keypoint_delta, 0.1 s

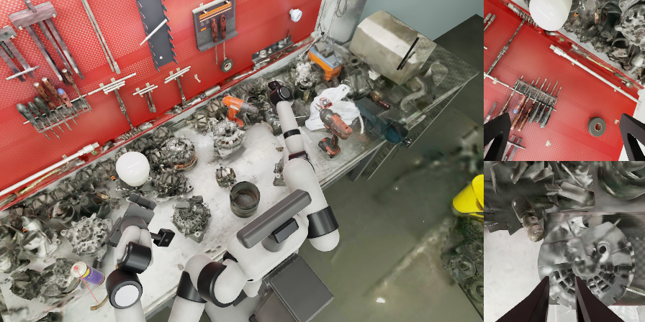R 180 1104 935, -21 92 32, 88 3 48, 21. L -289 778 301, -47 62 63, -48 42 -77, 89. Camera 1232, 2 86 51, 100 -2 0

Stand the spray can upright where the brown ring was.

R489482484490502476492504491
